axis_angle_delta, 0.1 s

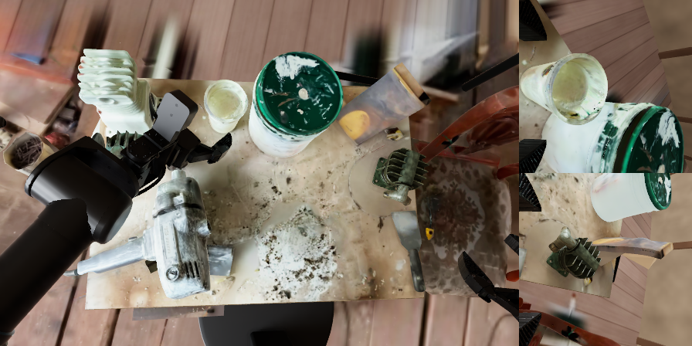R 258 -322 234, 77 25 -59, 29 -96 -3, 105. L 527 222 159, 58 -49 -65, -64 -77 0, 105. Camera 288 199 859, 17 -12 -98, -1 -99 12

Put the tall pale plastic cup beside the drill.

left position: 0.1 -0.1 0.0; rotation: -0.17 -0.98 0.05 0.2
